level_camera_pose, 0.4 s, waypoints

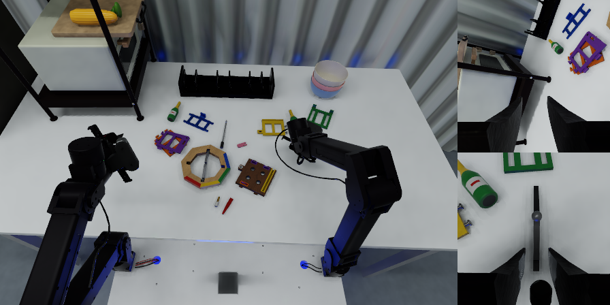R 299 811 571, 36 77 54, 84 -1 -54, 26. L -290 600 440, 5 42 90, 32 85 -42, 29. Camera 853, 1 83 56, 100 -1 0
R575703393536577554584499446026 L428650360505542590532585458029

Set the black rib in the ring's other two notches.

R578710398535576554584500446023 L428650360505542590533585458029
